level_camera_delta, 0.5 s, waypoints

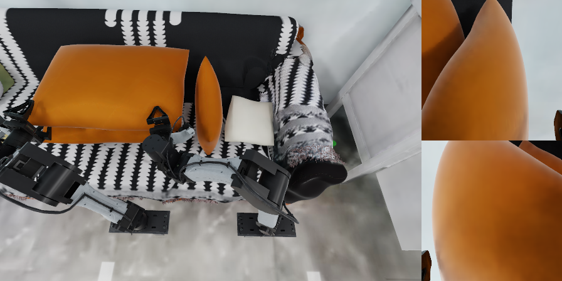R -162 638 408, -22 15 96, 6 99 -14, 98. L -575 627 422, 18 7 98, 3 -100 6, 97. Camera 849, 2 89 46, 100 -2 0

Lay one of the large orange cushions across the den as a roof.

R501500500500500500439 L499500500500500500439
